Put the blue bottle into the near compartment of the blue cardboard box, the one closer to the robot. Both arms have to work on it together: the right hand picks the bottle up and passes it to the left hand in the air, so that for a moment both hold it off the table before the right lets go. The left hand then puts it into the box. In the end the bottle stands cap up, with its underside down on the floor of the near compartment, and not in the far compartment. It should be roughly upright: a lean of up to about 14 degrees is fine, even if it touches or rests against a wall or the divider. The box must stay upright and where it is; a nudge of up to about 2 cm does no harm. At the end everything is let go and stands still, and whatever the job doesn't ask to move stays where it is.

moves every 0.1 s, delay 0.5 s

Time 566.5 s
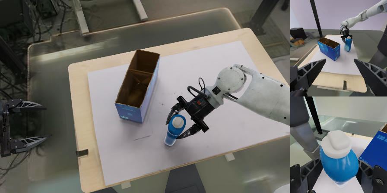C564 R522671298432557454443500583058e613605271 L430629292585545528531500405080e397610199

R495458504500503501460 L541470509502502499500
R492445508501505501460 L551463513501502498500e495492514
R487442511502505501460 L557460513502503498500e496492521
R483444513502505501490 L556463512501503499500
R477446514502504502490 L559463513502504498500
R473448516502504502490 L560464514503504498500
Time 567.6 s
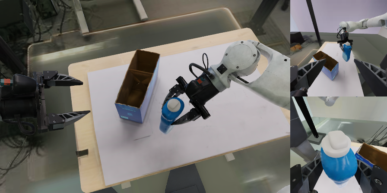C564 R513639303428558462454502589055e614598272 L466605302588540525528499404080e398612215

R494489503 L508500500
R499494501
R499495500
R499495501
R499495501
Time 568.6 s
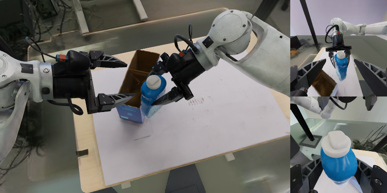C564 R501624310426558466459501591055e607597281 L489599308590538523525500403080e404616232

hold
L512506501501500499485
L524512503502500498485
L534517503501501498480
L536517504500501499487
L528512503500501499493
L519508501
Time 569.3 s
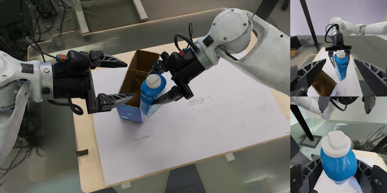C564 R500624310426558466459500591055e607597281 L490599309590537524526501403074e406617233

L509504501500500500460e499497502
L503502499500500500460e496495500
L499501499500500501460
L500501499500500500465
L500501500500500500465
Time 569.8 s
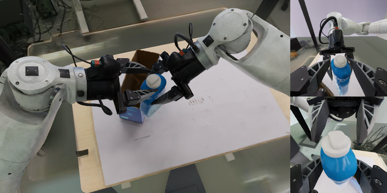C564 R500624310426558466459500591055e607597281 L504605311590535525526502403054e411622237

L500501500500500500465
hold
hold
hold
hold
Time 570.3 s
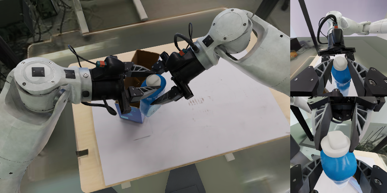C564 R500623310426558466459500591054e607597281 L505606311590535525525502403035e411622237

R500500500500500500523
R500500500500500500523
R500501500500500500520
R501503499 L499496500
R501503499 L499496500
R500502499 L500497500
R500502499 L501498500
R511498504
R522495509
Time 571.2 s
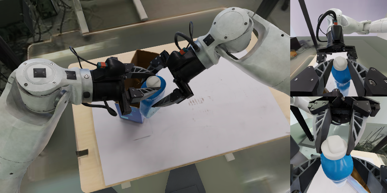C564 R500623310425557467459500591076e607596281 L505607311590536524526501403035e411622237

R535491518500503500500 L494499510500495500490
R542487521501505500500 L487499520499488500490
R539488520501507500500 L478500534498480500490e499502496
R532490517501507500500 L474500540498476500490e502504498
R517495509500504500500 L473502538499477502490
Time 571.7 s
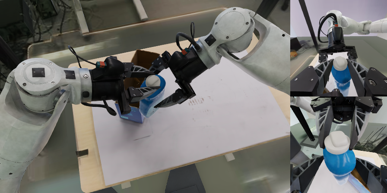C564 R503623311426557465458501591076e608596280 L504606311590535525526502403035e411622237

R506498504 L479500532499481501490
L487500522499487500490
Re501493500 L490500516500491499490e500498502
Re501493500 L494501508500495500490e495495500
R500495502 L497502503
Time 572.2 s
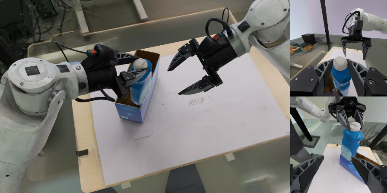C564 R520618319423558472466500594076e614592274 L493606328576537553557501418035e412623236

R500498501
R500502499
R500502499
hold
hold
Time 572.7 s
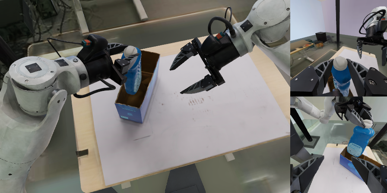C564 R520617319423557472466500594076e615590274 L489606335568537563568500426035e413624237

hold
hold
L500515501
L501531502
L502552500
